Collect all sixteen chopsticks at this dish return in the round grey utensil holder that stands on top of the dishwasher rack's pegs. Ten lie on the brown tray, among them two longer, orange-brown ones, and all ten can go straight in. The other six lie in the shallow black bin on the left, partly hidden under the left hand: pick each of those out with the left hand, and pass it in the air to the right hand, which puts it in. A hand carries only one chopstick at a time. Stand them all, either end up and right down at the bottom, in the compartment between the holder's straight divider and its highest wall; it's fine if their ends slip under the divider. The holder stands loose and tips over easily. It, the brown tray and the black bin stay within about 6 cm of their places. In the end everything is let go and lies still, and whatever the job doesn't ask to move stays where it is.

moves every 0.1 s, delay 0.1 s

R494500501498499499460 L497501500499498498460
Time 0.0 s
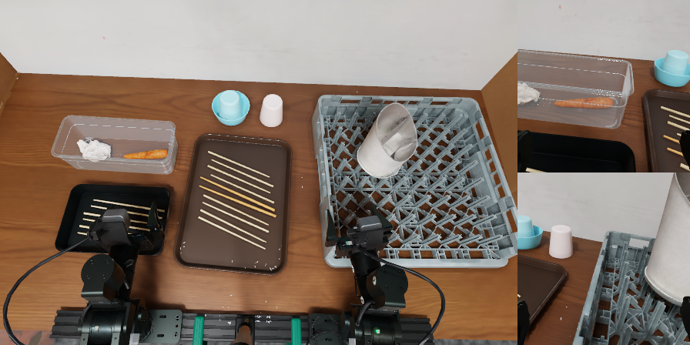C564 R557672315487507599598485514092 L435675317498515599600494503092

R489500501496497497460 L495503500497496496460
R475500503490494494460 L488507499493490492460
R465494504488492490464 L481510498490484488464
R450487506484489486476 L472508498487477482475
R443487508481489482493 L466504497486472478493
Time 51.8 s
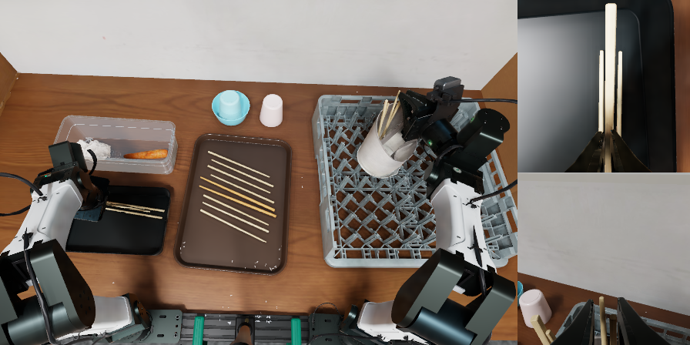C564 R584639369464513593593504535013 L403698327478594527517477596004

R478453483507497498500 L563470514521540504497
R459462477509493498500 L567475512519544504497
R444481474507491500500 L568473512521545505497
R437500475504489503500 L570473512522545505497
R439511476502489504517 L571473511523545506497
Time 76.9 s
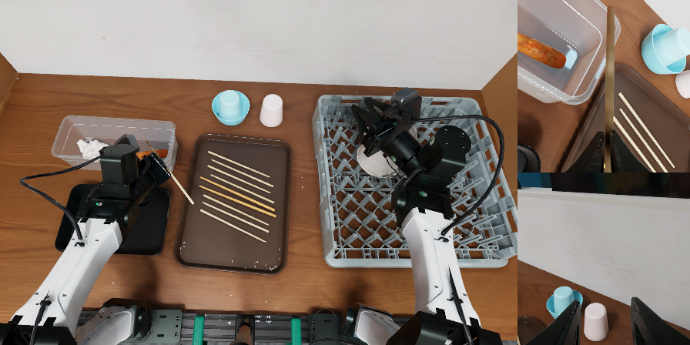C564 R552632355445502584584500555029 L449678346517560578580445524003

R447514477502492505500 L569469498532540507498
R448517478501492505500 L568472497532538508498
R448516478501492504500 L568476496532537508498
R451514483501493504500 L567481495532536508498
R452512488501494504500 L567482494533535507498
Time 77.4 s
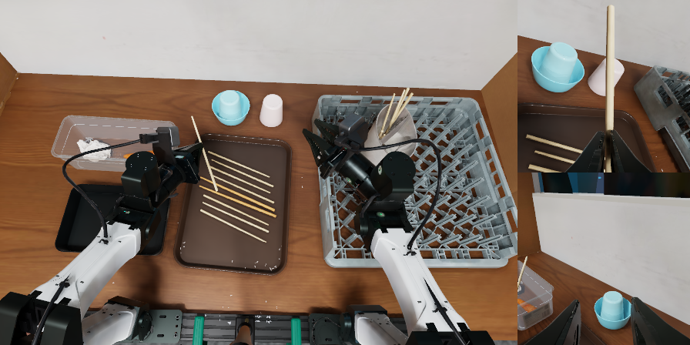C564 R528639345431496572572499569029 L474666351552524582581454463003

R459509500499497503500 L566483493534534506498
R465511512497500503500 L565482492535533506498
R474506520497503502500 L558478492532530505498
R478497523499504502500 L551472493531526504498
R482487523501504502500 L537473491525520503498
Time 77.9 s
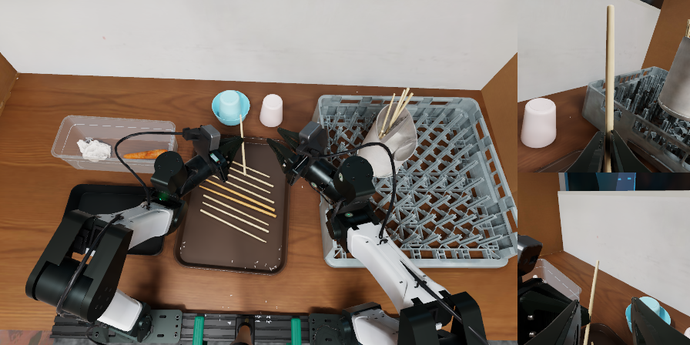C564 R511644345425496566566500575029 L498663354578497562560481423003

R482485522502504502500 L528477490520516502498
R486486518502503502500 L517480490515511501498
R489488515501503502500 L511481491512508501498
R494489510501503502500 L508482491509506501498
R496488506502503502500 L506481492509505500498
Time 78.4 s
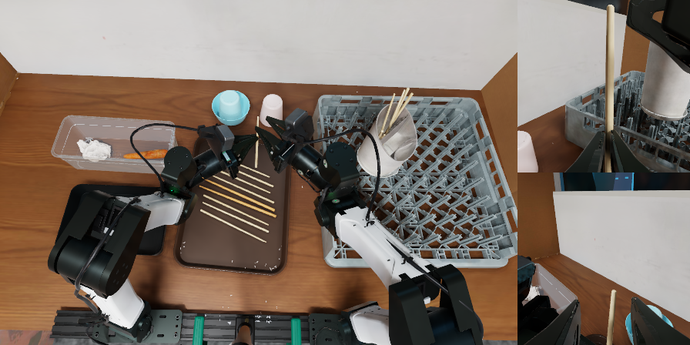C564 R505644351426495567567501574029 L505661353586491551550492414003

R497490505502502501500 L506482492508504500498
R497490504 L506482493508504500498
R497490504 L505483494507503500498
R497489504 L502485495506502499498
R498492503 L500488496504501499498
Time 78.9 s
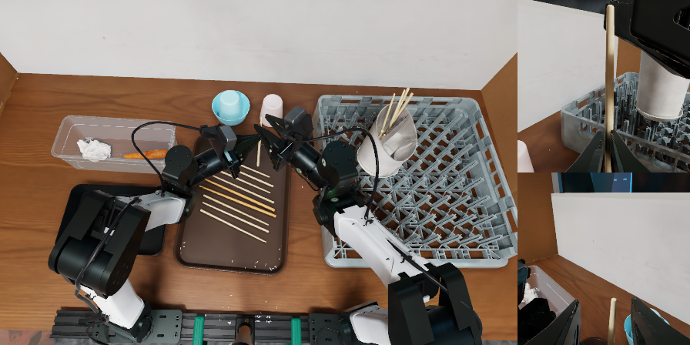C564 R505642352427495568568501573029 L507660352587490548547497412003

R499496502 L500490497
L500493498
L500497500
L500500501
hold
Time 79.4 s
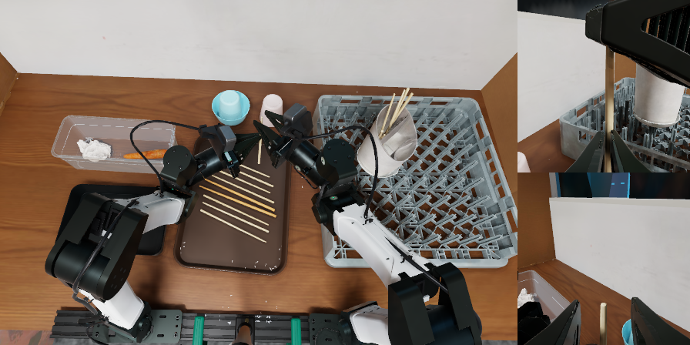C564 R505640353428493569569500573029 L507657351588487546547499411003

hold
R499501500499500500470
R499501500499500500470
R500500500500500500491
hold
hold
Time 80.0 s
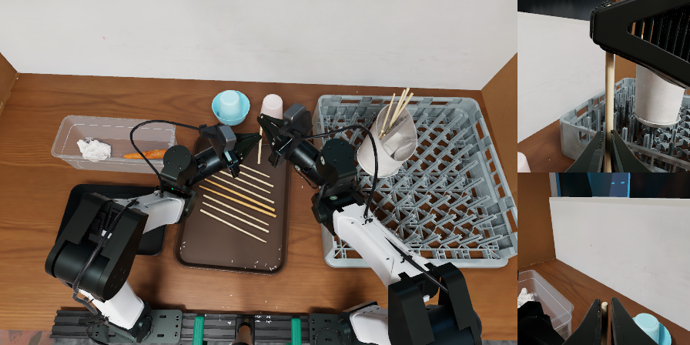C564 R505641353428493569569500573005 L507657351588487546547499412003

hold
L500501500500500500517
L500501500500500500517
L500501500500500500512
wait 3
R504496501499501500496 L495502497
R508492501 L490503495
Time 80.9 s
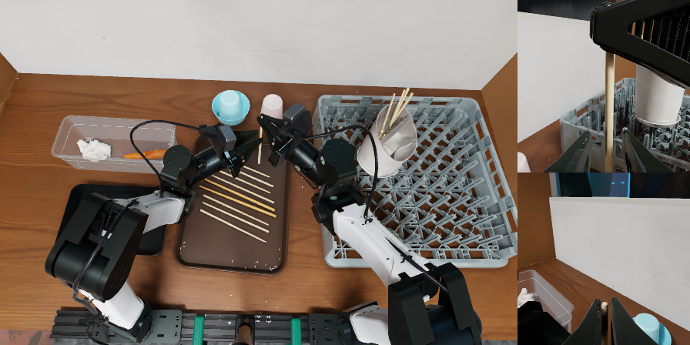C564 R504641353428494569569500573005 L507657351588487546547499412019

R518479502500504500496 L476505488499499500500
R527464501501505501496 L463509481498497501500
R542443501502508501496 L443509477496488502500
R549428500503509501496 L432509476495479502500
R553422500504510501496 L424509476494472503500
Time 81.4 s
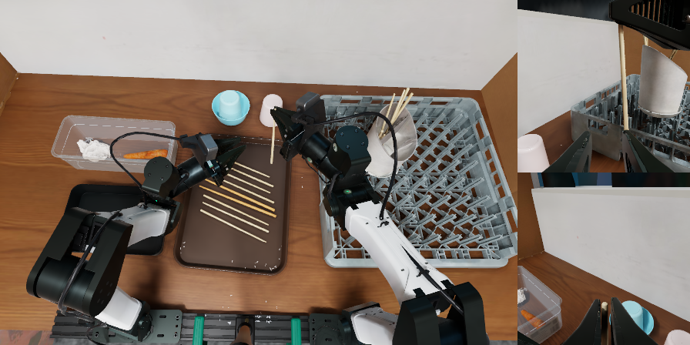C564 R514635356434502575575504566005 L494658345584489552553499415019

R553422498503509500496 L419511479494467504500
R553426498502509500496 L415512481495464504500
R553427497502508499496 L414512481496462505500
R554431500502507499496 L415514481495462505500
R556437505502507498496 L414514480495462505500
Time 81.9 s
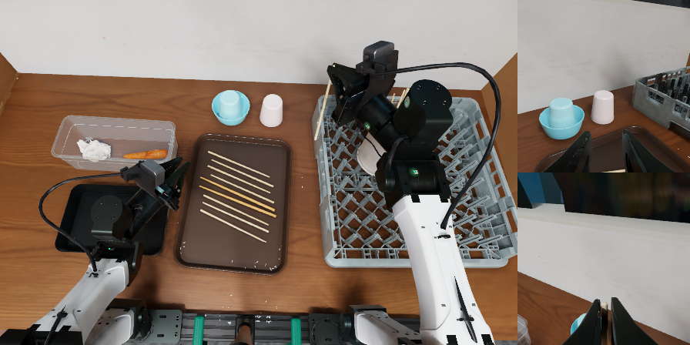C564 R538606359449505586586505551005 L462660336555499583583494445019

R559455515499506498496 L416513480495464505500
R562467521498506498496 L418515480494465505500
R563479525499505498496 L430516482495470505500
R562486527499503498496 L441516484495475505500
R553495525499501498496 L459518488494482503500
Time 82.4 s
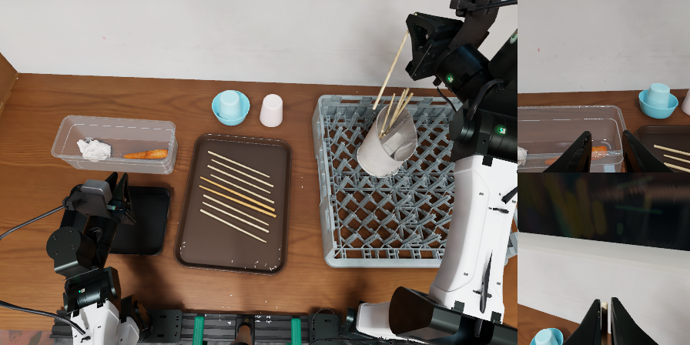C564 R567588368463508593593506537005 L430660328511504599599498489019

R544499522500500498496 L471517491495487502500
R528501514 L484514495496493501500
R517499507500497498496 L490514497497495500500
R507498501501497498496 L494514498497497500500
R502498498501497498496 L494513498497497500500
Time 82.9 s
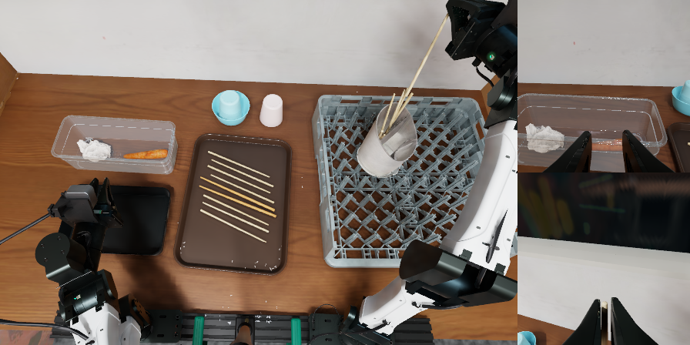C564 R583589377467510594594506533005 L421661325499506600600500501019

R500499497501497499496 L495513498497498500500
R500499497 L495513498497498500500
R501500498 L496512499497498500500
R501500498 L498508499
R501500498 L498505500
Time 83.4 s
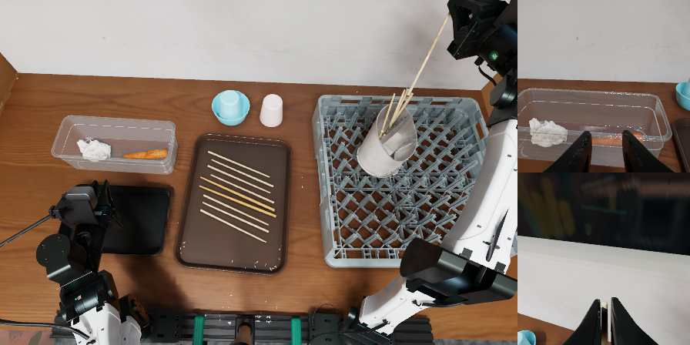C564 R583588376466510593594505534005 L420663325497508600600500503019

L499504500
L499503500
hold
hold
hold
